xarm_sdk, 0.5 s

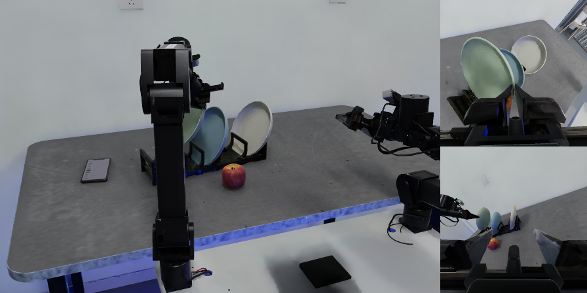R 227 -240 207, 93 35 -13, 26 -86 -44, 90. L 428 111 225, 47 -50 -73, -53 -82 22, 5. Camera -668 433 598, 87 -30 -40, -32 -95 0
right.set_servo_cartesian([226.8, -239.8, 206.6, -105.8, -62.5, -55.4])
right.set_gripper_position(850)
left.set_servo_cartesian([428.5, 110.5, 225.3, 163.0, -40.6, -21.8])
left.set_gripper_position(43)

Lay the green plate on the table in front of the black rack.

left.set_servo_cartesian([425.3, 106.4, 232.8, 162.9, -39.8, -21.8])
left.set_gripper_position(0)
